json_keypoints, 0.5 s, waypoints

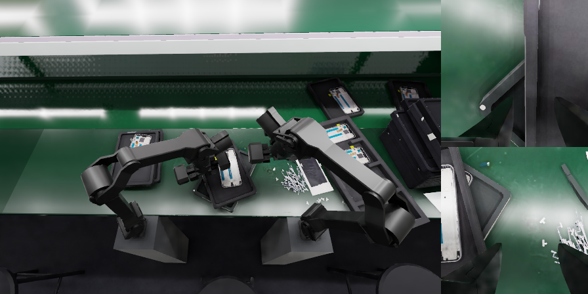R 203 -174 172, 31 4 -95, 10 -100 -1, 42. L 175 67 72, 6 2 -100, 35 -94 0, 31. Camera -154 -19 838, 51 3 -86, 1 -100 -3
{"right": {"points": [165.8, -177.9, 285.7, 200.2, -142.6, 171.9, 206.3, -204.7, 171.6]}, "left": {"points": [168.4, 64.3, 192.2, 184.3, 43.0, 72.4, 166.3, 91.1, 72.5]}}

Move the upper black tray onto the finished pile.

{"right": {"points": [165.4, -177.6, 285.7, 200.3, -142.4, 172.0, 206.2, -204.8, 171.7]}, "left": {"points": [169.0, 64.1, 179.6, 183.9, 45.6, 59.8, 167.8, 87.7, 59.8]}}
